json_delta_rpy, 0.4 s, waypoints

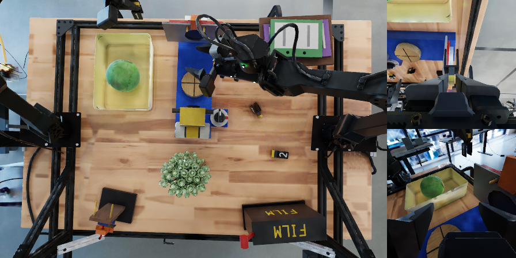R 200 4 158, 31 86 -40, 90 -41 -18, 66. L 319 160 210, -3 -58 -81, 100 -1 -3, 8. Camera -14 -5 737, 3 2 -100, 2 -100 -2

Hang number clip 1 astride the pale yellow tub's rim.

{"right": {"position": {"x": 0.2, "y": -0.4, "z": -0.5}}, "left": {"position": {"x": -1.4, "y": 55.0, "z": -49.1}, "rotation": {"roll": -0.4, "pitch": 0.3, "yaw": 0.7}, "grip": 0.00}}
